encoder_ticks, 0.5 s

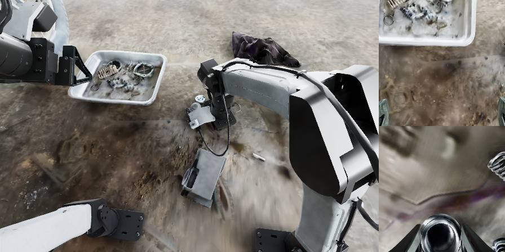R joints 32 122 88 -56 -1 -84, 335 -39 22, 0 1 -100, 90 44 0, 35. L joints 12 76 97 -84 6 10, 272 298 310, 46 0 -89, 1 -100 1, 98. Camera 52 -2 562, 44 10 -89, 11 -99 -5
2413,3440,3055,1408,2041,1097,35,2190,2917,3151,1096,2113,2167,98

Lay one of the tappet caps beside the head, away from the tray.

2413,3371,3166,1280,2041,1097,24,2190,2917,3151,1096,2113,2167,98
